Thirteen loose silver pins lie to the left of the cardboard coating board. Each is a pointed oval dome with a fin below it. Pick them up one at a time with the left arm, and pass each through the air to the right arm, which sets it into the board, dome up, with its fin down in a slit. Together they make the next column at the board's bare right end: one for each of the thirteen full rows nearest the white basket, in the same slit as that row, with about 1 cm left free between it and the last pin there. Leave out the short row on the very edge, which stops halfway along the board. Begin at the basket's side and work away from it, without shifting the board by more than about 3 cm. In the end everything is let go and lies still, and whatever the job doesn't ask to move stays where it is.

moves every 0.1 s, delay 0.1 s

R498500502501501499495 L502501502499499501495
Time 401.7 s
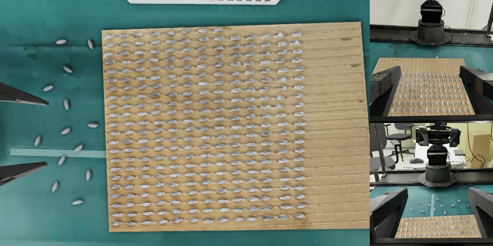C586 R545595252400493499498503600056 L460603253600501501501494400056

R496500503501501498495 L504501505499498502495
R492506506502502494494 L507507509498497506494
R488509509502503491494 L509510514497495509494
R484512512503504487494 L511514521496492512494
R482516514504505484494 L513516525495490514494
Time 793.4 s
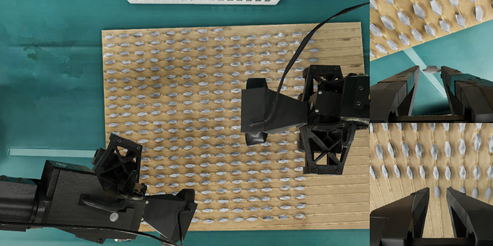C586 R543661257501599488506512599011 L459664238463592515459499409017

R475489501490506503500 L514505504503523504500
R474488501490506504500 L514505504503524504500
R475488500490506503500 L515505504504523505500
R475488501491506504500 L515505504504523504500
R474487500491506504500 L515506503503523504500
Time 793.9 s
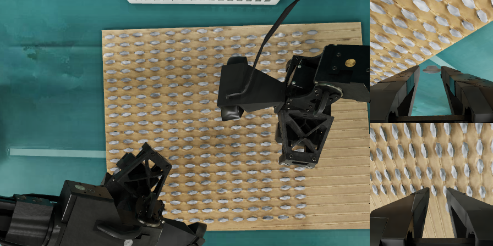C586 R535659257498596474515526595011 L467662239470591528431499427017

R474487499490506504500 L516505503503524504500
R473487498490506505500 L517505503503523504500
R473487498491505505500 L517506503504523504500
R472486497491505505500 L517506502504523503500
R472486496491505505500 L517505502504523503500
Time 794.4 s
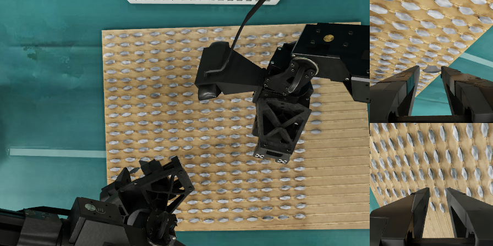C586 R526656256492592461523540589011 L475661240479590537411499454017

R471485496490506506500 L517505501503524503500
R471485496490507506500 L517506503503524503500
R471485495491507506500 L518506503504523503500
R471485495491506506500 L518506502504523502500
R470484492491505507500 L519502501503523501500
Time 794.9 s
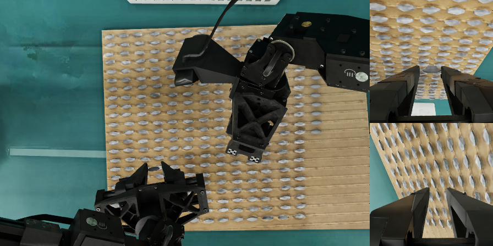C586 R516653253484585450529553580011 L483659241493590543401499487017

R470484490490505507500 L519498500503523500500
R470484491491506507500 L517499503503522501500
R472484490491506506500 L516500504504522501500
R479486494494504505500 L510502504503515501500
R481487494496503506500 L509502504503515502500
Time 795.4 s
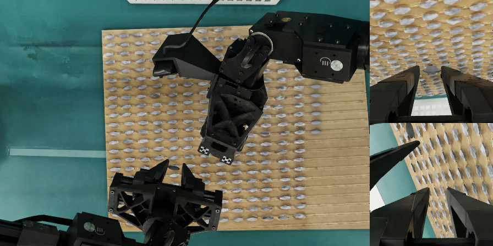C586 R506651249476577441533564569011 L491657241508589545402499519017

R481488493496502506500 L510502503503516502500
R483488493497501505500 L508504505503513502500
R486490491498500505500 L506504505503510501500
R488492491499500505500 L504504505503509502500
R488493491499500505500 L503504505503509502500
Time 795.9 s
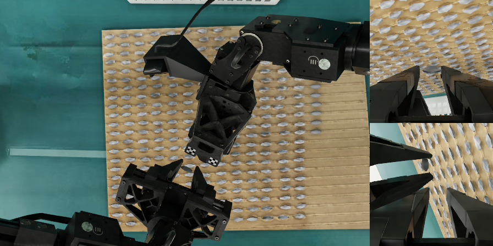C586 R502651248472574438534568565011 L496656241517589543407500537017

R491493494499499504500 L501505505503506502500
R492493494500498504500 L499507505503505502500
R492492494500498504500 L499507505503505502500
R492491495500498505500 L499507504502504502500
R493489495500499505500 L498507505502502502500
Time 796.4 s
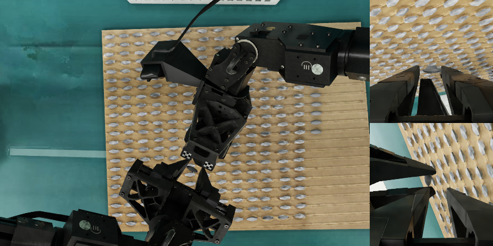C586 R501652246471573438534569564011 L499656241521588542411500545017

R495491498500499503500 L498505503502501502500
R498494499 L499504502
R498493500 L498504502
R498493499 L499505502
R498494499 L500504502
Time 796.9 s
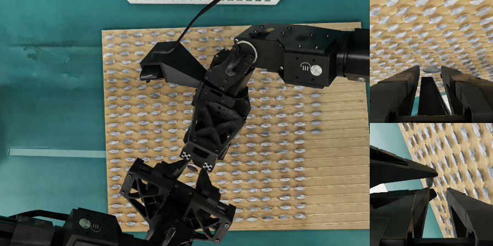C586 R500652246471573438534569564011 L498656241521589542410500545017

R498493499 L499504502
R497493499 L500504502
R498493499 L500504502
R497492499 L500504502
R498493499 L500504502
R497493499 L499504501
R498493499 L500505501
R498493499 L500504502
R498493498 L500504501
R498493499 L500504502
R498493499 L500504502
R497492499 L500504501
R497493499 L500504501
R497492499 L500504501
R498493499 L500504501
R498494499 L500504500
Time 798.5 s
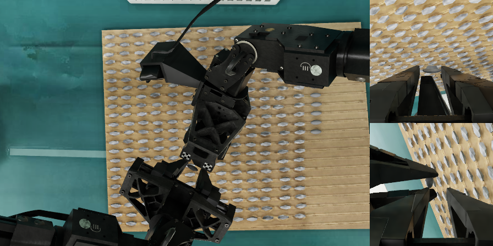C586 R500652246471573438534569564011 L498655241521588542411499545017

R497493500 L500504501
R498493499 L499505501
R497492499 L500504501
R498494499 L499505501
R498493499 L499505500
R498493499 L499505501
R498495499 L501502501501501500500
R497497499 L502500503502501500500
R497496499 L502499505503501499500
R497495499499499502500 L503499506504500498500
R497495498 L504497508505500498500
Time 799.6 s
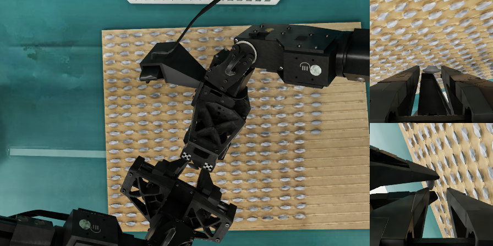C586 R500652246471573438533569564011 L499655242522587544411499546017

R498495499 L503497509505499498500
R498494500 L503497507504499498500
R498495500 L502498506504499498500
R497495499 L503497506504499498500
R498495499 L502498506503499499500
